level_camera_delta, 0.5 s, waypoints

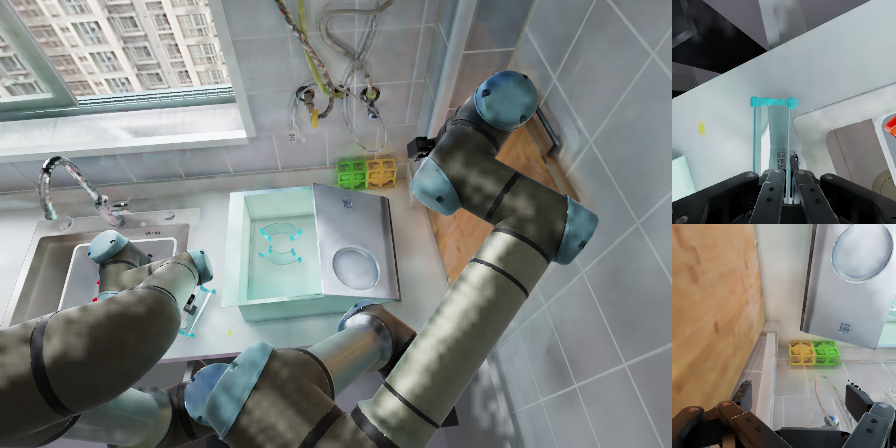R 196 629 566, -5 87 49, -100 -1 -8, 88. L -413 1036 397, 28 96 -8, -92 29 28, 5. Camera 1266, -2 84 54, 100 2 0

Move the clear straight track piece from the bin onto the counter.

L500500500500500500517
